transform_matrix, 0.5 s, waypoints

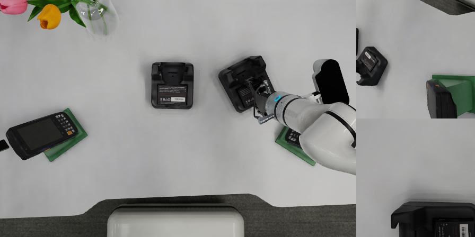R 431 -184 51, 32 16 -93, -84 -40 -36, 46. L 310 342 189, 33 -50 -80, -45 66 -60, 54. Camera 296 -4 878, 10 -1 -99, -3 -100 0
right matrix: 0.428 -0.845 0.321 0.431 -0.904 -0.398 0.158 -0.184 -0.006 -0.357 -0.934 0.051; gripper: 0.046
left matrix: -0.827 -0.452 0.334 0.310 -0.562 0.661 -0.498 0.342 0.004 -0.599 -0.800 0.189; gripper: 0.054

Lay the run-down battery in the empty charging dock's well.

right matrix: 0.428 -0.846 0.319 0.431 -0.904 -0.398 0.158 -0.184 -0.007 -0.356 -0.934 0.049; gripper: 0.058
left matrix: -0.827 -0.452 0.333 0.310 -0.562 0.661 -0.497 0.342 0.004 -0.599 -0.801 0.189
